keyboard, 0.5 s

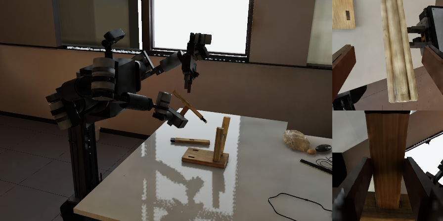R 71 639 1674, 35 33 88, -77 -44 47, 25. L 112 522 1768, -9 82 -56, -29 -56 -78, 56. Camera 910, 0 34 94, 100 0 0

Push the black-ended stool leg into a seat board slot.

R> d13 w4 k9 q10 l21 x25 L> x1
